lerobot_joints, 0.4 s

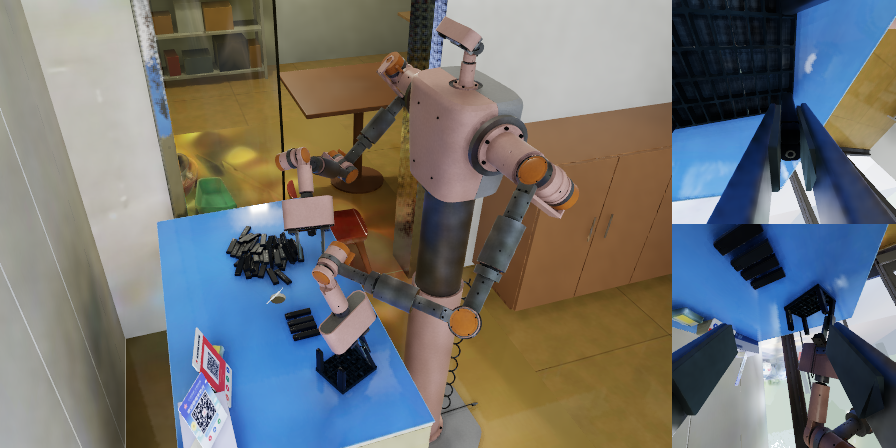R joints 138 -97 -115 -77 47 88 153, 473 59 196, 15 69 -71, -93 35 14, 60. L joints -129 -69 144 -87 -57 113 17, 424 342 70, -36 5 -93, -87 -39 31, 10. Camera 825 1243 1141, -28 -78 -56, -94 34 0
{"right_j1.pos": 137.5, "right_j2.pos": -96.8, "right_j3.pos": -114.6, "right_j4.pos": -76.9, "right_j5.pos": 47.3, "right_j6.pos": 88.4, "right_j7.pos": 153.4, "right_grip.pos": 77, "left_j1.pos": -129.2, "left_j2.pos": -68.8, "left_j3.pos": 143.8, "left_j4.pos": -87.4, "left_j5.pos": -57.1, "left_j6.pos": 112.7, "left_j7.pos": 16.6, "left_grip.pos": 12}

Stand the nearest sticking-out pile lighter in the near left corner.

{"right_j1.pos": 137.5, "right_j2.pos": -96.8, "right_j3.pos": -114.6, "right_j4.pos": -76.9, "right_j5.pos": 47.3, "right_j6.pos": 88.4, "right_j7.pos": 153.4, "right_grip.pos": 77, "left_j1.pos": -126.3, "left_j2.pos": -65.7, "left_j3.pos": 143.8, "left_j4.pos": -96.2, "left_j5.pos": -54.2, "left_j6.pos": 110.0, "left_j7.pos": 13.1, "left_grip.pos": 0}
